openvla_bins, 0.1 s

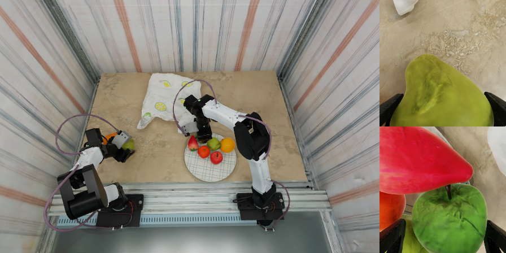R 63 43 1017, 5 53 85, -19 -83 53, 72. L -303 102 1006, 41 -4 91, 77 54 -33, 70. Camera 965, -1 -50 -87

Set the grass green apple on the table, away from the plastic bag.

128 129 129 128 128 128 192 128 128 128 128 128 128 144
